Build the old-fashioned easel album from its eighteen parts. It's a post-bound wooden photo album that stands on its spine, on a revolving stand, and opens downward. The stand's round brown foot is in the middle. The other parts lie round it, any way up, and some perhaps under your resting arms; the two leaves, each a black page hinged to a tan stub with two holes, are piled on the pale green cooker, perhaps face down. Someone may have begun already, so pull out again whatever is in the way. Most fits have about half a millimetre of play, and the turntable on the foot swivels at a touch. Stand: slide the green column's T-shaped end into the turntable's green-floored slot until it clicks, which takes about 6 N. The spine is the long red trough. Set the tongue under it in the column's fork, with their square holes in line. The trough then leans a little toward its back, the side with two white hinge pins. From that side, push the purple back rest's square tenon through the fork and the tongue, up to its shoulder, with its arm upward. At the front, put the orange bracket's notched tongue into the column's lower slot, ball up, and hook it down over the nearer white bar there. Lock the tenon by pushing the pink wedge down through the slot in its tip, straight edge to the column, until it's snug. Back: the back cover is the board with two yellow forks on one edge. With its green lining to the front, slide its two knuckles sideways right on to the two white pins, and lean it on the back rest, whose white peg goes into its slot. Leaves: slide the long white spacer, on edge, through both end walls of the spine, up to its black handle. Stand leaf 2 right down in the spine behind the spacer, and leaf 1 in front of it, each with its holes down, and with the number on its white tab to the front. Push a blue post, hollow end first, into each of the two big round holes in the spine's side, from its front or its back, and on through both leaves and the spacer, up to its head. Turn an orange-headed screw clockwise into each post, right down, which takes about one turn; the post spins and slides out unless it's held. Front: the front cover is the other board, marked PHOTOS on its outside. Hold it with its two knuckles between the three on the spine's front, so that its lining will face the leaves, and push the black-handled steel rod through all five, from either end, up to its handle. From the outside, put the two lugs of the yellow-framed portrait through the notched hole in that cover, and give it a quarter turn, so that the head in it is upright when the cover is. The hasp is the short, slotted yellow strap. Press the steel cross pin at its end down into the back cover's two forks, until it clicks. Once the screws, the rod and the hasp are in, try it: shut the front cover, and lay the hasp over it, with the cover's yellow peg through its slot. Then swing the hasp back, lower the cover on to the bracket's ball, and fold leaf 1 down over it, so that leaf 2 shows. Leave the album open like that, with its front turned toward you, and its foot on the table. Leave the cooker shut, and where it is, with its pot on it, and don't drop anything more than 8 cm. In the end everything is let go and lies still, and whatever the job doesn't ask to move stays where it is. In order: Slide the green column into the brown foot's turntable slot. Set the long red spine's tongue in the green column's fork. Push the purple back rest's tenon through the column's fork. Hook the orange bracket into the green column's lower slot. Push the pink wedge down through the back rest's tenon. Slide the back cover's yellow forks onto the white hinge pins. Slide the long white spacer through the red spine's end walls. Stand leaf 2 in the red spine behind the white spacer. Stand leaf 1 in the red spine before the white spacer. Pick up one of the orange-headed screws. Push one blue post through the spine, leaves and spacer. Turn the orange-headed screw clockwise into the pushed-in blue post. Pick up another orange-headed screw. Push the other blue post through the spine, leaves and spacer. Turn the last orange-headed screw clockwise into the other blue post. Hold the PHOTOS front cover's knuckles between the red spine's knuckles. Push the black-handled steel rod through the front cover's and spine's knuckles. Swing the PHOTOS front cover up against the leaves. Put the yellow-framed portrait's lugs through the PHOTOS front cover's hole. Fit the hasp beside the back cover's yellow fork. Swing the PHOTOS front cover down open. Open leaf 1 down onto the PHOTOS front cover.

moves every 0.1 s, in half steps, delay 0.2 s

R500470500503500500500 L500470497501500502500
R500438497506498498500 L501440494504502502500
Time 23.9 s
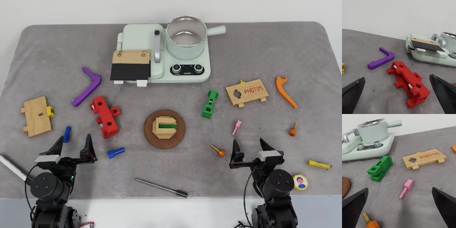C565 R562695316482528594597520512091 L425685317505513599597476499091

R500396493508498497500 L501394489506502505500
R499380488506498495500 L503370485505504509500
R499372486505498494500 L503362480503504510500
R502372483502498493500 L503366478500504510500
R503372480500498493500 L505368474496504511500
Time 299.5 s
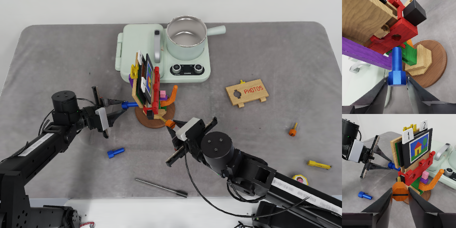C565 R499658313437541566573503568022 L463686343580536549511570430024

R505502504 L503498498
R505500504 L503498498
R505500504 L503498498
R505500504
R505500504
R505500504
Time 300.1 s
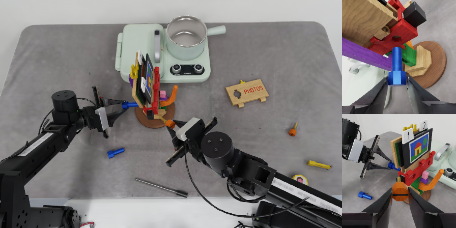C565 R499658313437541566573503568022 L463686343580536548511570429024

R504502502
hold
hold
hold
hold
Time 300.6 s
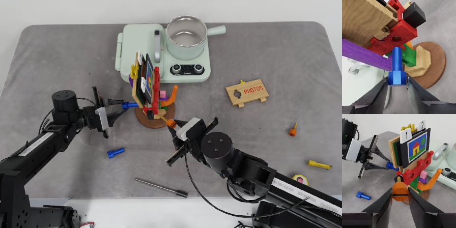C565 R500658313438541567574502567022 L463686343580536548511570429024

L506500501
L513498500
L516496501
L512496503502498499490
L511494504
L508496504
hold
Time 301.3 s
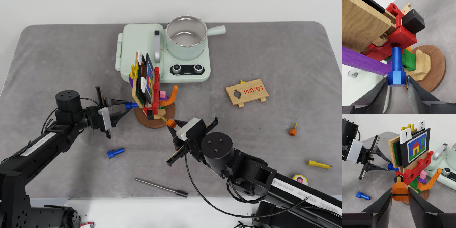C565 R500658313438540567574502567022 L466685342581535547511570429024

hold
hold
hold
hold
hold
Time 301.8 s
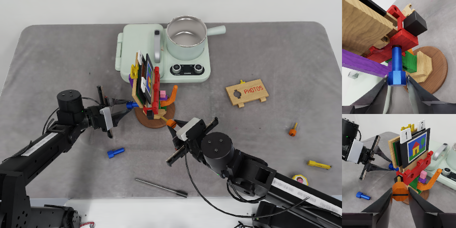C565 R500658313438540567574502567022 L467685343581535547511570429024

hold
hold
L506500498500502500506
L512500499
L512498499
L511498501
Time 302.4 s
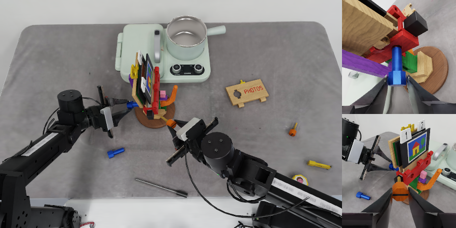C565 R500658313438540567574502567022 L468685342581535547511570429024

L516496501
L512498499
L506498501
hold
hold
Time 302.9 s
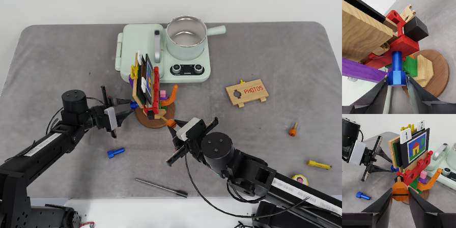C565 R500658313438540567574502567022 L470685342581535547511570429024

hold
L513498500507500500500
L523496500514498499500
L528494501519496498500
L528494501520496500500
L518496501527494499500
L508498501534492499500
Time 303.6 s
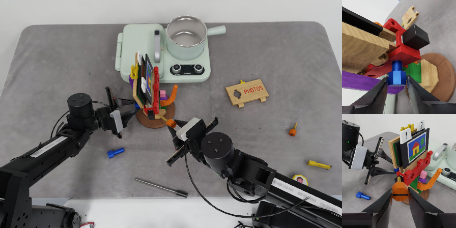C565 R500658313438540567574502567022 L475684342580530551512577437024

L504498502510498500500
L504496502483504501500
L504500499466506501500
L506502498460508500500
L506502498458508502500
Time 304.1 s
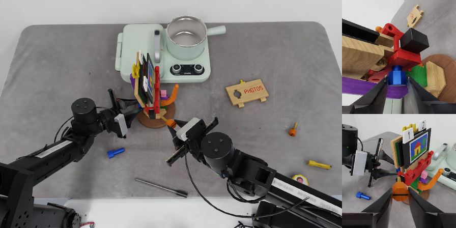C565 R500658313438540567574502567022 L477683343580529552512578438024

L506502495460508500500
L506502495460508500500
L506502495460508500500
L506502495494502499500
L504502495529496498500
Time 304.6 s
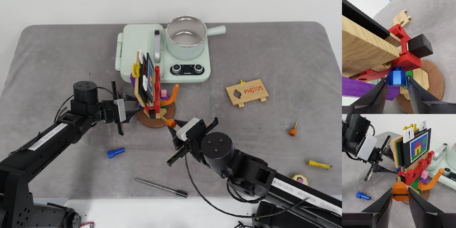C565 R500658313438540567574502567022 L477683343582544536508554416024

L503498498529496498500
L503496500513500500500
L504498499
L503498498
hold
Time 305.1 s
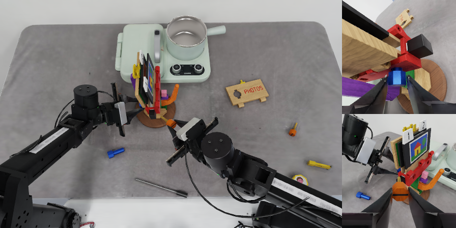C565 R500658313438540567574502567022 L478683343581539543510563423024

hold
hold
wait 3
L502500499529496498500
L504500499559490498500
L504496502533494500500
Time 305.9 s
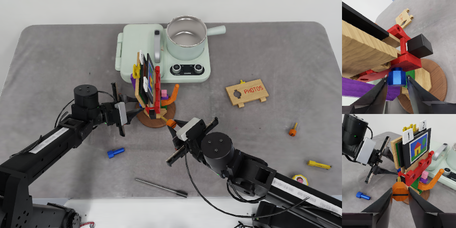C565 R500658313438540567574502567022 L478684343581537546511568427024

L504496502490502500500
L504500499466506501500
L505500496462508499500
L504502495459508499500
L506502495458508497500
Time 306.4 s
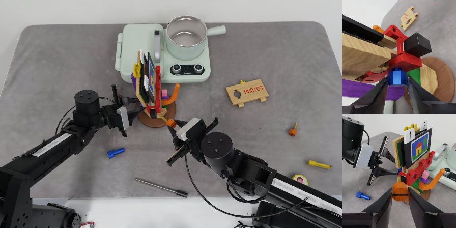C565 R500658313438540567574502567022 L478683343580538546510568427024

L506502495458508497500
L506502495459508499500
L505502494493502498500
L504502495529496498500
L502498499529496498500
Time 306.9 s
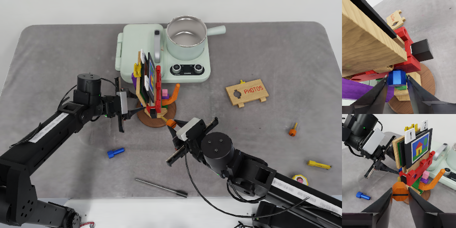C565 R500658313438540567574502567022 L479683343582546534508550413024

L501498502512500499500
hold
hold
hold
R489478511509488495490
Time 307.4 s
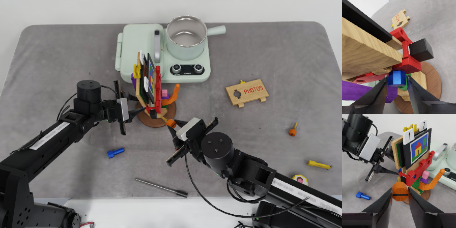C565 R500658313438540567574502567022 L479683343581543539509557418024

R476458521517476489490
R469424529536460488490
R469404532551450488490
R476396531566448487490
R481396527571448488490
R490412526575452486490
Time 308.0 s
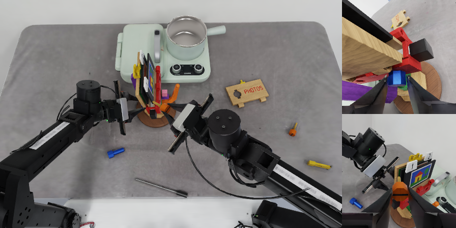C565 R495641322423528558552474581022 L479683343582543538509557418024

R494426522577454486490
R501450522578456483490
R505468524579458482490
R513508533578458480490
R519538541577458479490
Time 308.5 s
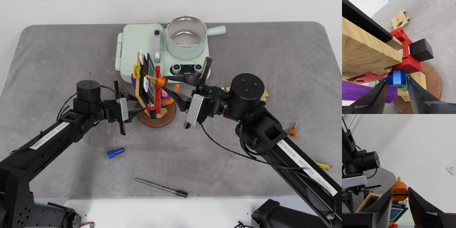C565 R496627331408508539520425563022 L479683343582543538509557418024

R523582543558460481490
R523608540542464483490
R522626531520470487490
R521634524505474491490
R520630513495480494490
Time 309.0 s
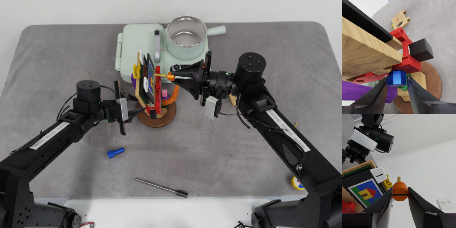C565 R503647343402510517495405530022 L479683343582543538509557418024

R516626505488482497490
R513606497483486498490
R511592491482490499490
R509568488484492499490
R506556488484492499490
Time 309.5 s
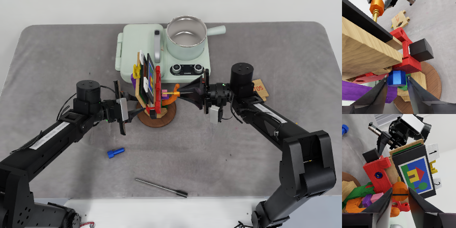C565 R506674346401515506488407536022 L479683343582543538509557418024

R504530489490494500490
R503516490490494500490
R501508492493496500490
R501506492491496502490
R501506492494496502490
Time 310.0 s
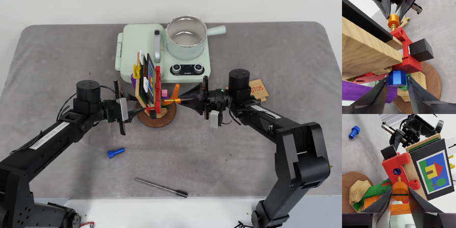C565 R507680345401516504487409539022 L479683343582543538509557418024

R501506492491496502490
R501508492491496502490
R501508492491496502490
R501508492491496502490
R501508492490496500490
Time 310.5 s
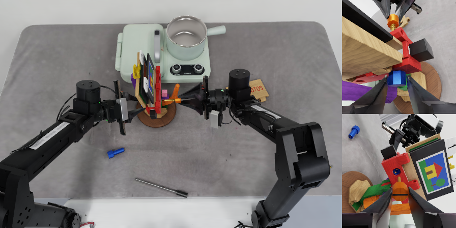C565 R507680345401516504487408538022 L479683343582543538509557418024

R501508492490496500490
R501508492491496502490
R502504493491496502490
R502506493491496502490
R501506492491496502490
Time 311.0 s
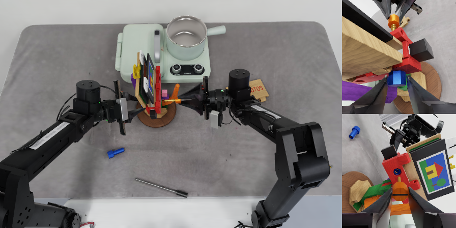C565 R507680345401516504487409538022 L479683343582543538509557418024

R501506492491496502490
R501506492491496502490
R501506492491496502490
R501506492491496502490
R495508491491496502490
R488508491491496502490
R490510493490498500490
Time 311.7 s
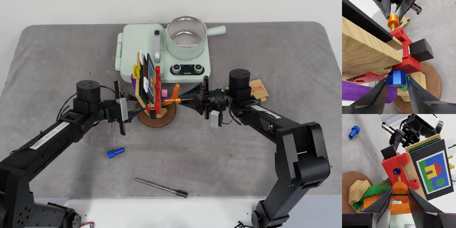C565 R507680345401515504487408538022 L479683343582543538509557418024

R487510493490498500490
R488512494490498500490
R491510495492498499490
R496512495492500499490
R499510496490500500490
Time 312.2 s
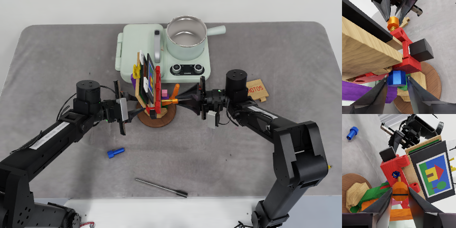C565 R504680345401515503487408538022 L479683343582543538509557418024

R501508494491498502490
R501508494493498500490
R500510493492496499490
R500510493490496500490
R500508493492498499490
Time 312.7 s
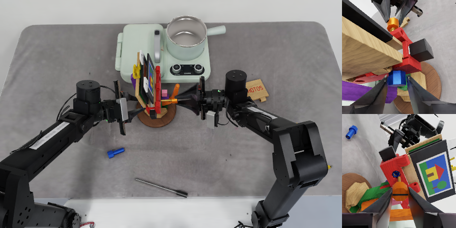C565 R504680345401515504487408538022 L479683343582543538509557418024

R501508494493498500490
R501508494493498500490
R501506494493496500490
R500508493492496499490
R500508493492498499490
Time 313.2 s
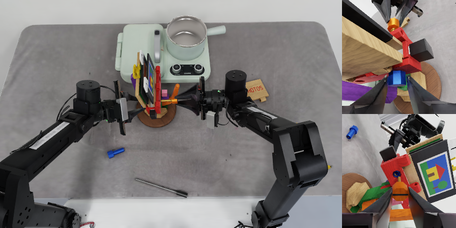C565 R504681345401515504487408538022 L479683343582543538509557418024

R500508493493498500490
R501506494493498500490
R501506494493498500490
R501506494491496502490
R501506494491496502490
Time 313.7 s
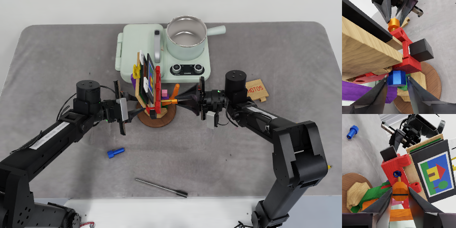C565 R504681345401515504487408538022 L479683343582543538509557418024

R500508493490496500490
R500508493492498499490
R501506494493498500490
R501506494493498500490
R501506494493496500490
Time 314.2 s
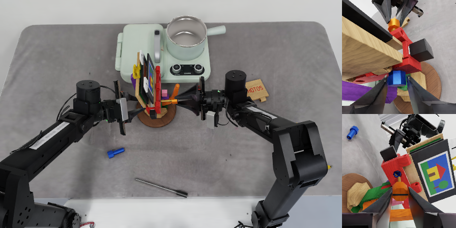C565 R504681345401515504487409539022 L479683343582543538509557418024

R500508493492496499490
R500508493493496500490
R500506493493498500490
R500506493493498500490
R500508493490498500490
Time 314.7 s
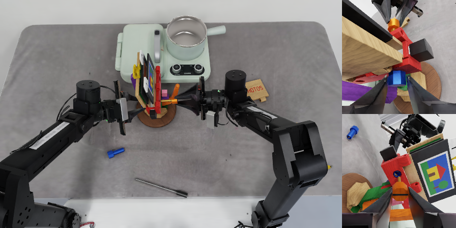C565 R504681345401515504487408538022 L479683343582543538509557418024

R501506494491498502490
R500510490488496501490
R499512486483494501490
R499514486484494499490
R499512488487494500490
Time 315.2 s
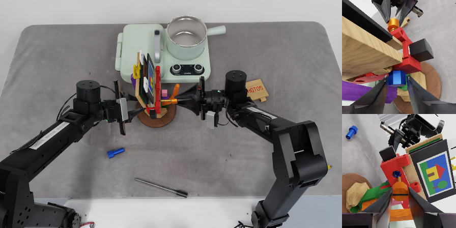C565 R504681344401515504488409539022 L479683343582543538509557418024

R500510490490494500490
R498508491491496502490
R498506491491496502490
R500506493491496502490
R501508492490496500490
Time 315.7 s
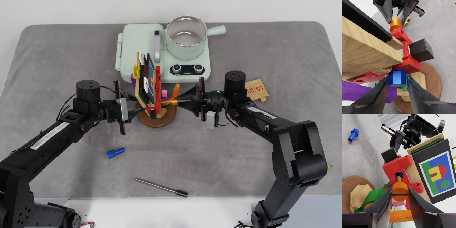C565 R504681344401515503487410541022 L479683343582543538509557418024

R501508492490496500490
R501508492493496500490
R500506493493496500490
R500506493493496500490
R500506493493496500490
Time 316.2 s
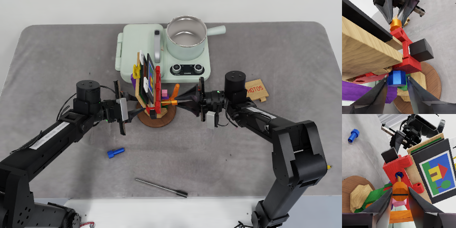C565 R504681344401515503487410542022 L479683343582543538509557418024

R500506493493496500490
R491508492493496500490
R482508493496496501490
R479506496
R479504499
R485504497
R483504498
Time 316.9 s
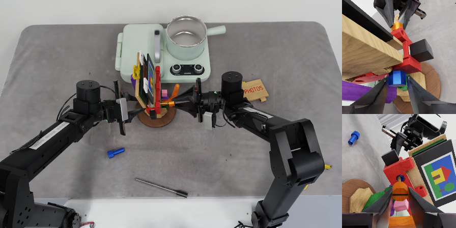C565 R501682343401515501487411543022 L479683343582543538509556418024

R479506496
R482506496
R485506497
R484506495
R484506495
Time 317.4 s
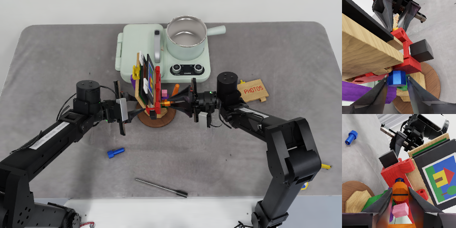C565 R498682343401515501487410542022 L479683342582543538508556418024

R489506496
R495504496
R496504495
R496504495
R496506495
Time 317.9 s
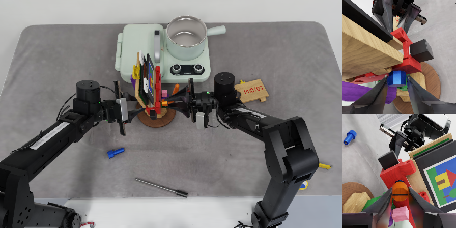C565 R496683343401515501487410542022 L479683343582543538508556418024

R496506495
R496504495
R498504494
R498506494
R496506495
R496504495
R498504494
R498506494
R496506495453504498490
R495506494409510497490
R495508494384514496490
R497508492379516497490
R497506492378516495490
R497506492378516495490
R497508492376514497490
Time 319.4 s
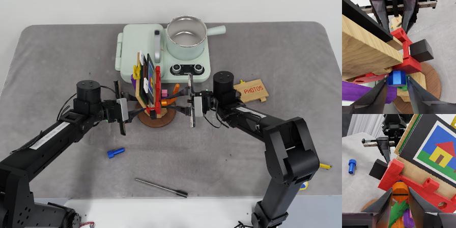C565 R496682342401517500495466594022 L479683343582543538508557418024

R495508491378514498490
R495506491379514497490
R495506491379514497490
R495506491379514497490
R495506491379514497490
